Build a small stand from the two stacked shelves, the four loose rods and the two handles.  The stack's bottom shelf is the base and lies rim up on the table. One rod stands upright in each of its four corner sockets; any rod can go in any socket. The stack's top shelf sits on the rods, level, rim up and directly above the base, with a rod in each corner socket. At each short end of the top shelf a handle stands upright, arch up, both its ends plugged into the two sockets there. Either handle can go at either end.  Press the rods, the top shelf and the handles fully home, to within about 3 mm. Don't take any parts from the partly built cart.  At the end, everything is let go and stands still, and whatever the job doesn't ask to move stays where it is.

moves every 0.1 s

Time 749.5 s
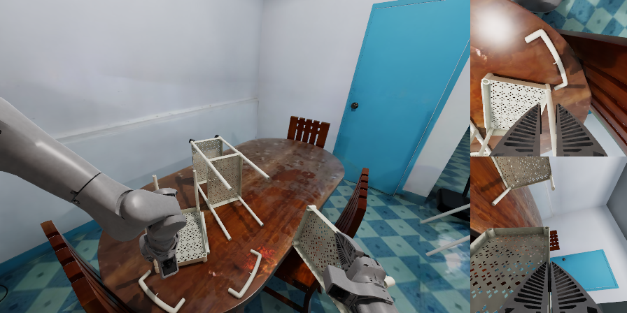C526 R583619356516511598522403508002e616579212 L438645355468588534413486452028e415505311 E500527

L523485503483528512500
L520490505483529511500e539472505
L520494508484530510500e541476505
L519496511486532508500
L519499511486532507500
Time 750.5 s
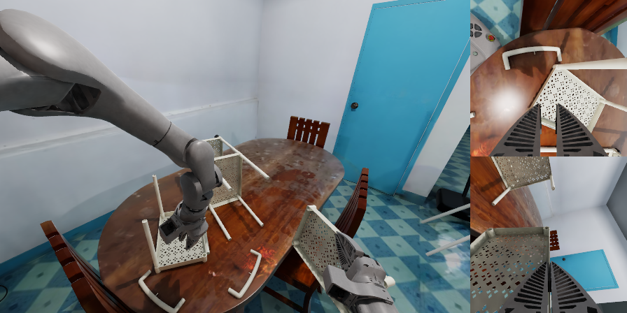C526 R583619356516511598522403508002e616579212 L458643366474593525435464567028e445495316 E500527

L511507512490533507500
L510507510491530507500
L509507510492528507500
L508508511493528506500
L507508512493529506500e509504502
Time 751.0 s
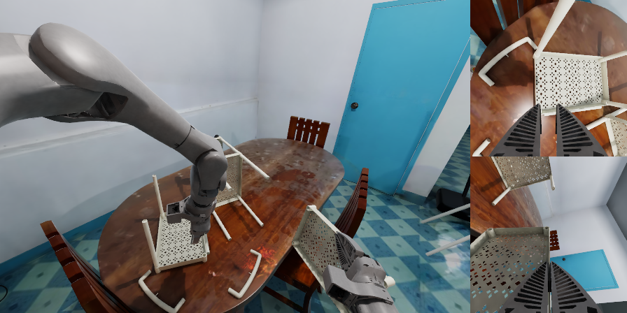C526 R583619356516511598522403508002e616579212 L462646373477594525479470593028e453497317 E500527

L507509513493531507500
L509511513493532507500
L510513516494534508500
L510513521494536509500
L510515525495537510500
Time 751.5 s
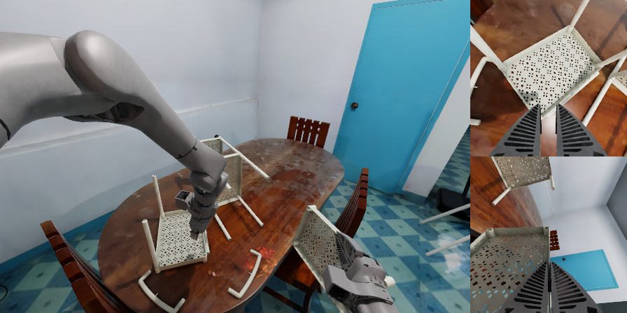C526 R583619356516511598522403508002e616579212 L464651383479593528544483588028e462501317 E500527

L510517527495537511500
L510523529496537512500
L511525534498537513500
L514528536499535515500
L516530539500533516500e515551504
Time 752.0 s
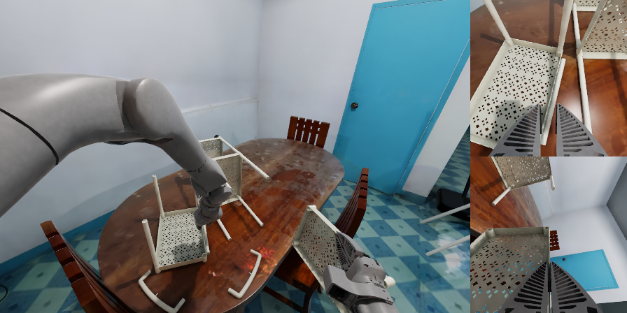C526 R583619356516511598522403508002e616579212 L468660403477589540590503544028e472515318 E500527

L516526529500525512500e507543504
L509522517500515508500
L504513508500508504500
L504507501500503501500
L502503499
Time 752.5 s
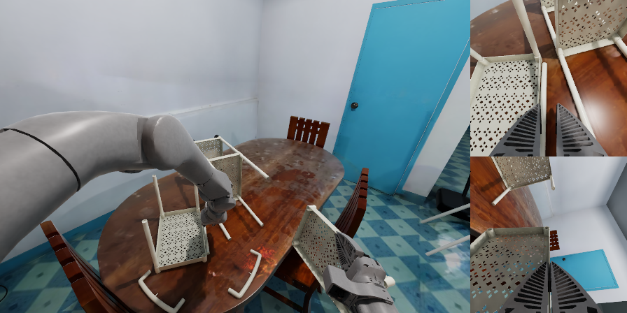C526 R583619356516512598522403508002e616579212 L471666410477586545596512526028e475527318 E500527

L501502500
hold
hold
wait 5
L499501504
L498502509
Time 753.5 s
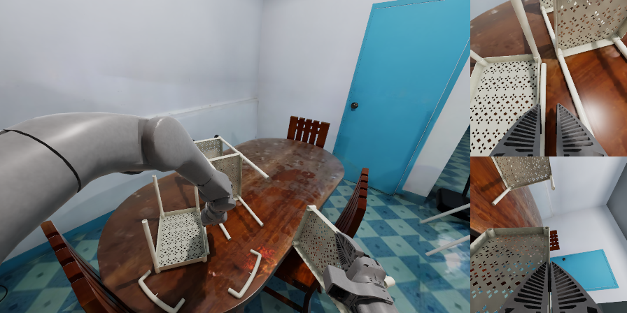C526 R583619356516512598522403508002e616579212 L471667411477586546596512525028e475528318 E500527

L496505514
L494507515
L494511509
L496514504
L496513499
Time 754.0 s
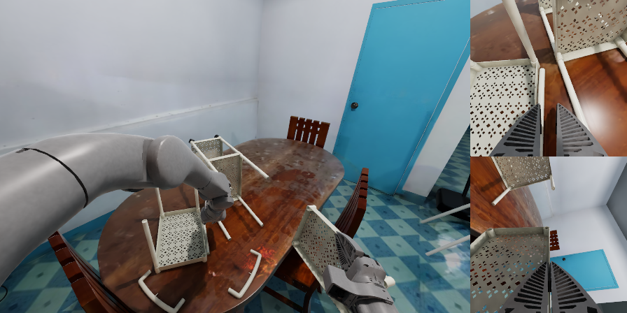C526 R583619356516512598522403508002e616579212 L470670416477586546596512525028e474536318 E500527

L496511498
L493507497
L491503498
L489500498
L489498500
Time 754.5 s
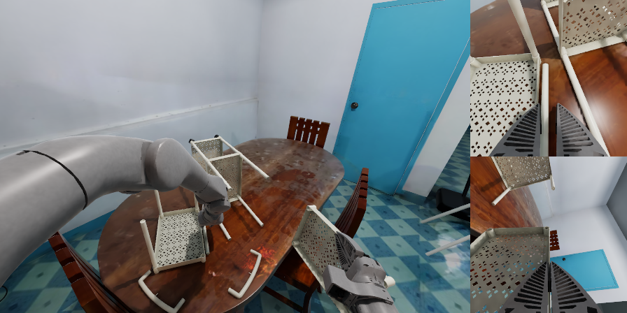C526 R583619356516512598522403508002e616579212 L467673415477586545596512525028e473537318 E500527

L491498501
L493498501
L497500502
L499502503
L500504503
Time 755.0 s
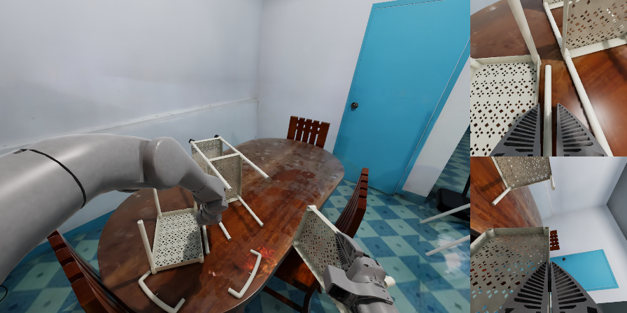C526 R583619356516512598522403508002e616579212 L466673415477586546596512525028e473537318 E500527

L501507500
L501508499
L500509498
L499508498
L499507499
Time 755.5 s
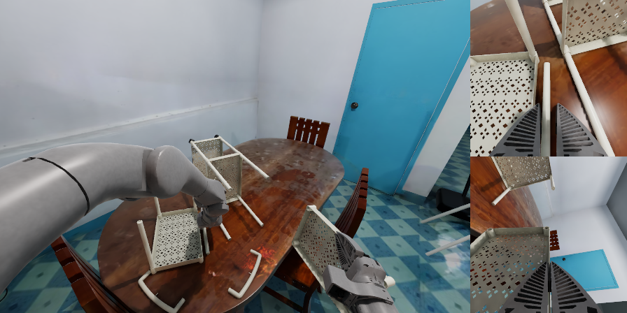C526 R583619356516512598522403508002e616579212 L466676415477586546596512525028e473540318 E500527

L499505499
L499504499
L499502499500501501472
L499501499500501501472
L500500500500500500488
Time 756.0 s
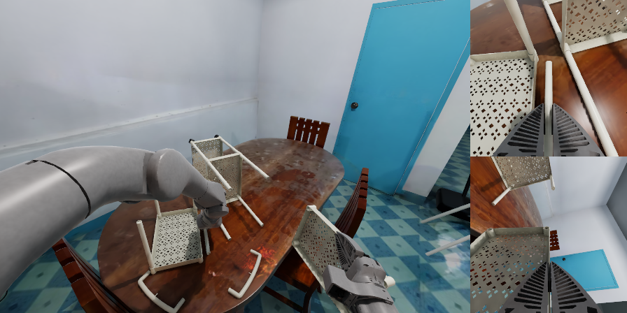C526 R583619356516512598522403508002e616579212 L466677415477586546596513525013e473541318 E500527

L500500500499500500488
L500500500499500500488
hold
hold
hold
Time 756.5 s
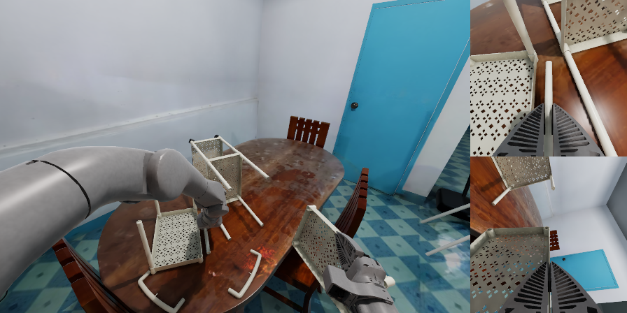C526 R583619356516512598522403508002e616579212 L466677415477586546596513524013e473541318 E500527

hold
L500494499
L500487499
L503470497502495495490
L505456494503490491490
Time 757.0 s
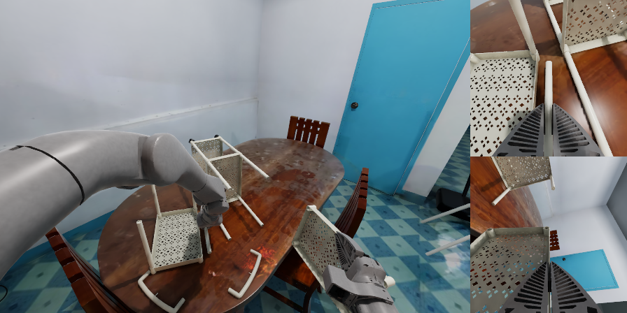C526 R583619356516512598522403508002e616579212 L467671412479587544596509528013e471532319 E500527

L505447488506481483490
L506445483509473477490
L499451481510469475490
L496458481509468475490
L493468480508468475490
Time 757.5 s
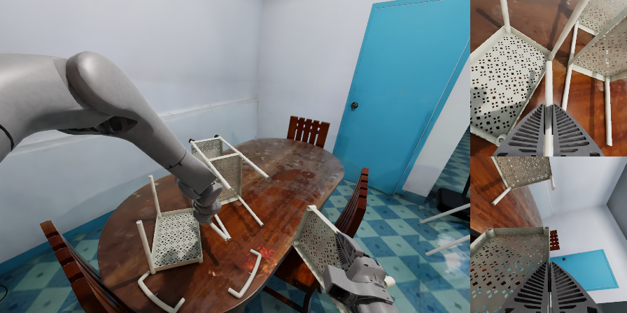C526 R583619356516512598522403508002e616579212 L472650401493587549567467566013e454505319 E500527

L492473480507469475490
L490479479505469474490
L490482479504468473490
L489486478503467472490
L488489477501468472490
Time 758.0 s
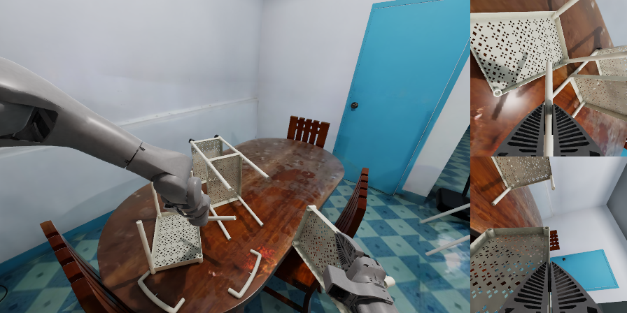C526 R583619356516512598522403508002e616579212 L471639391506582557502443582013e423504314 E500527

L488492478500468471490
L491493479499467470490
L494496480499467469490
L494497482499467470490
L494500483500467470490
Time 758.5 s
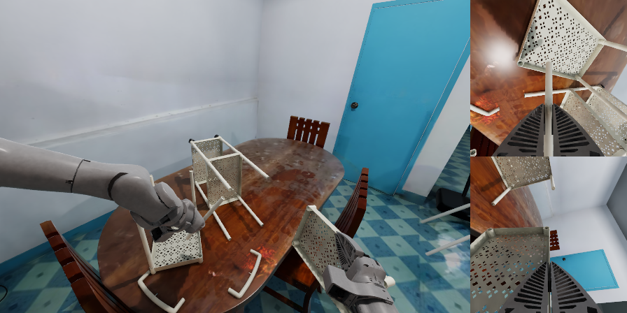C526 R583619356516512598522403508002e616579212 L469635382514576563432461562013e398516302 E500527

L495501486501467470490
L495506487501469471490
L495509489501471473490e482538480
L496515490501478480490e491534489
L496525488500484486490
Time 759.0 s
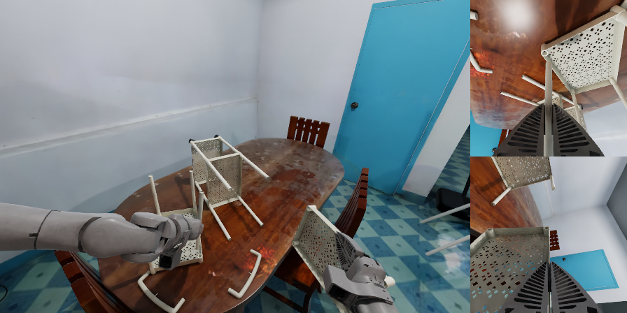C526 R583619356516512598522403508002e616579212 L467638379514567573402497521013e389531293 E500527

L499519493500493493490
L500515496
L500507500
L501503500
hold
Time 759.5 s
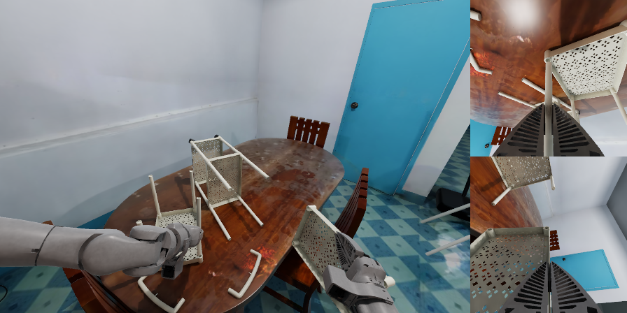C526 R583619356516512598522403508002e616579212 L467643378514567573402501517013e390535293 E500527

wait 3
L500502500
L500504499
L500506498
L501507498
L501508499
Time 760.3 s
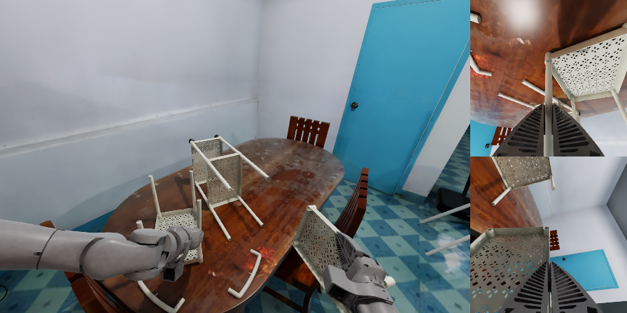C526 R583619356516512598522403508002e616579212 L467644377514566573402501518013e390536294 E500527

L501507500
L500505502
L501503503
L501502504
L501502504
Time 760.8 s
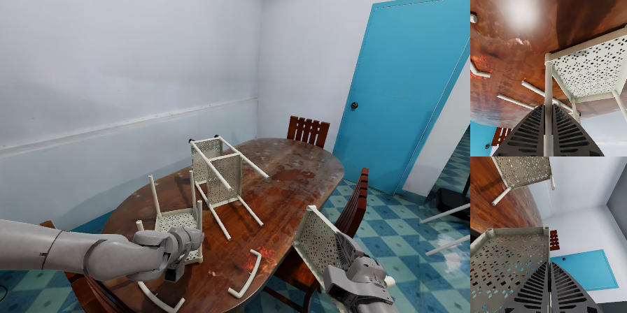C526 R583619356516512598522403508002e616579212 L467647378514566574402500518013e391538295 E500527

L500502501501499500490
L500503498
L500503494505500499490
L499502492508500499490
L497504488508499498490
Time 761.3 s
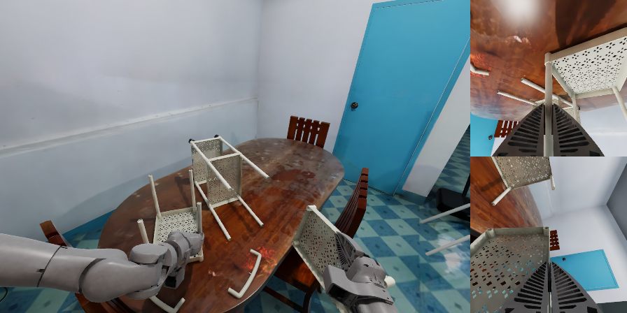C526 R583619356516512598522403508002e616579212 L468647377514559579402500518013e391542294 E500527

L498504488508500498490
L497505488507500498490
L495505490506499499490
L496504494
L498504497
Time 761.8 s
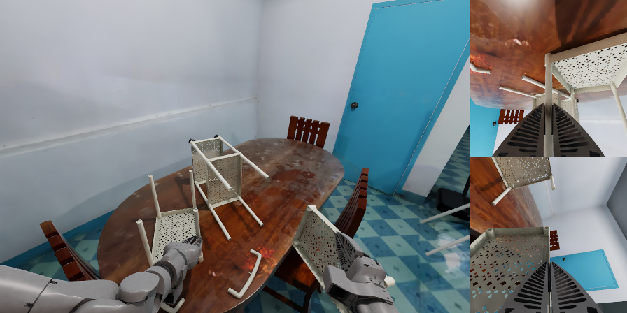C526 R583619356516512598522403508002e616579212 L467648373515550585402500517013e391549292 E500527

hold
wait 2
L500501500
L500503500
L499505499
L499506499
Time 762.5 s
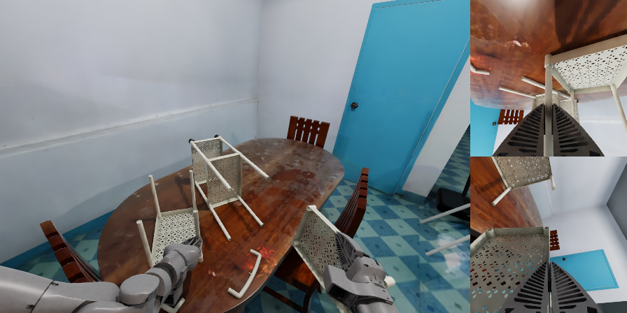C526 R583619356516512598522403508002e616579212 L467649373515550585402500517013e392550292 E500527

L500508498
L499510498
L499510497
L499508498
L499507497
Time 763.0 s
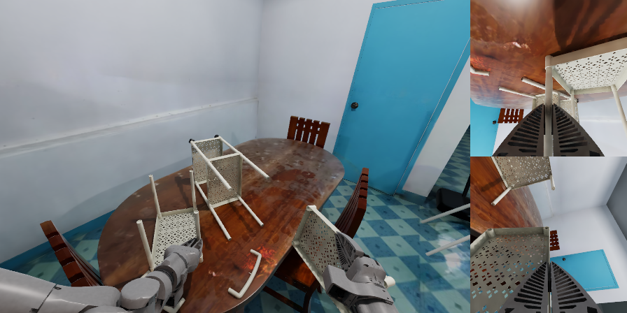C526 R583619356516512598522403508002e616579212 L467650373515549586402500517013e392552292 E500527

L499507497
L499507497
L498507496
L498507496
L498507496
L498507496
L498507496
L498505497
L498504498
L498502498498500501528
L498501499498500500528
L498500496498500500524
L498499494499500500505
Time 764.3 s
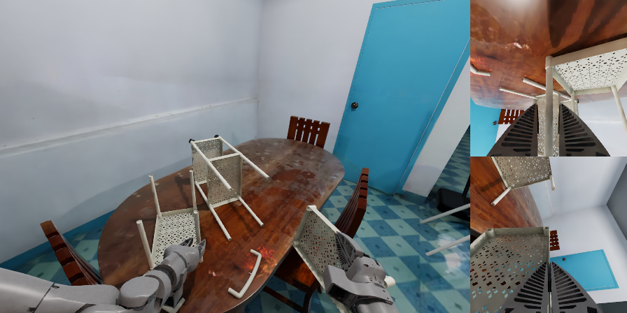C526 R583619356516512598522403508002e616579212 L467650372516550585402501518039e392551292 E500527

L495498483500499501500
L493496475
L490500473502493501491
L486502478504489501491
L492504481503489501495
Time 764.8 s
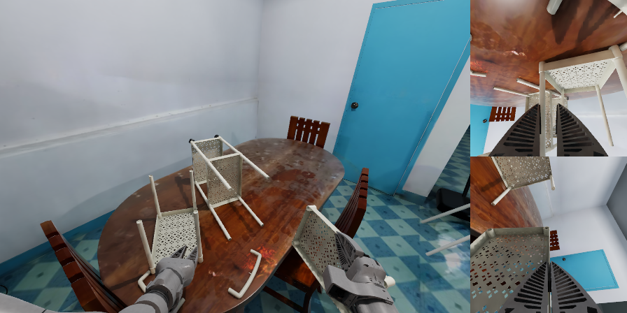C526 R583619356516512598522403508002e616579212 L461648363505546589400497507029e392557288 E500527

L491503488503489502500
L495497493502491501500e492536461
L489510479497493502500e488535448
L488512475495494503500
L492511476495495503500
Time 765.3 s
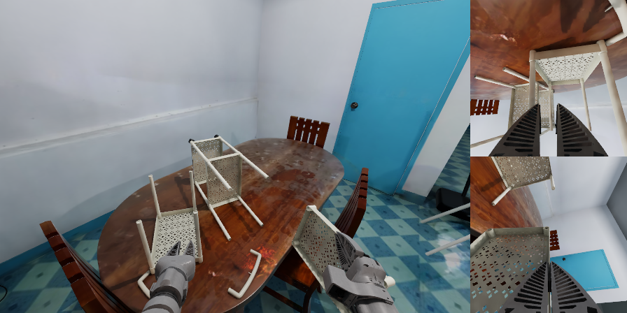C526 R583619356516512598522403508002e616579212 L457641364490540591400496491029e390571273 E500527

L494500483496495502500
L495496484496495501500
L493488485496495500500
L492480488497495500500e507525450
L489469492499497499500e499509463
